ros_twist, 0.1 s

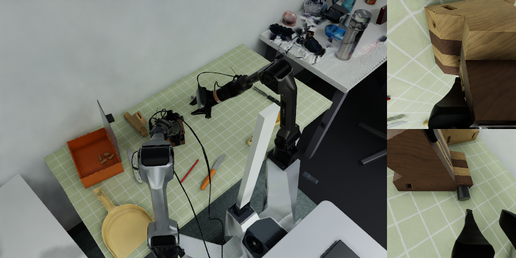R 401 -157 73, 54 52 -66, 82 -50 28, 40. L 345 -31 94, 32 -59 -74, 76 -31 57, 64. Camera -321 443 1147, 47 -39 -79, -64 -77 0

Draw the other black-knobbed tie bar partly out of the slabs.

right_twist: {linear: {x: 0.006, y: 0.044, z: -0.041}, angular: {x: -0.04, y: -0.07, z: 0.21}}
right_gripper: {position: 0.041}
left_twist: {linear: {x: 0.000, y: 0.000, z: 0.000}, angular: {x: 0.00, y: 0.00, z: 0.00}}
left_gripper: {position: 0.053}
